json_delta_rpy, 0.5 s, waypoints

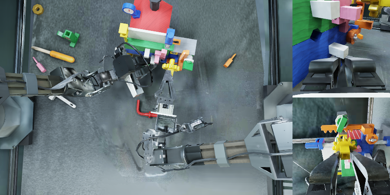R 105 -56 158, 98 -19 1, 2 1 -100, 15. L 162 -26 71, 36 -90 -24, -93 -37 1, 0. Camera 2 -2 719, 8 1 -100, -1 -100 -1

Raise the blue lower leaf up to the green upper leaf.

{"right": {"position": {"x": 8.0, "y": -2.2, "z": 1.7}, "rotation": {"roll": 0.4, "pitch": -0.2, "yaw": 0.3}, "grip": 0.00}, "left": {"position": {"x": -5.8, "y": 1.1, "z": 2.9}, "rotation": {"roll": -0.2, "pitch": -0.4, "yaw": -1.0}}}
